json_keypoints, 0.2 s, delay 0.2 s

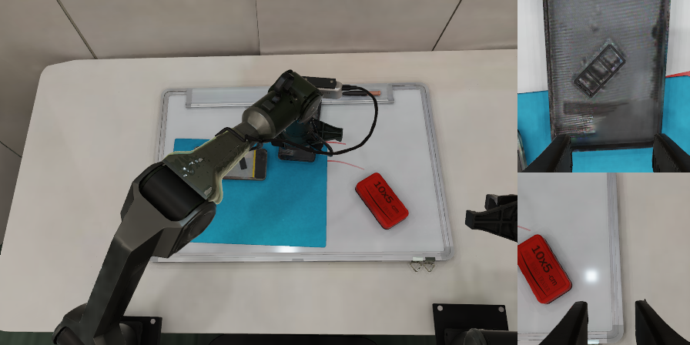R 199 -302 253, 56 4 -83, 1 -100 -5, 25. L 385 -20 63, 11 -3 -99, -12 -99 2, 46. Camera 2 12 874, 37 5 -93, 2 -100 -5
{"right": {"points": [131.7, -307.8, 352.2, 198.8, -280.1, 254.0, 199.2, -324.8, 251.9]}, "left": {"points": [372.0, -15.9, 182.2, 380.9, -52.5, 63.7, 388.6, 12.6, 62.2]}}

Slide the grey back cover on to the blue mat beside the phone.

{"right": {"points": [131.5, -308.0, 352.3, 198.5, -279.9, 254.1, 199.0, -325.2, 252.0]}, "left": {"points": [373.1, -16.1, 179.4, 382.0, -51.0, 60.3, 389.7, 14.4, 59.9]}}
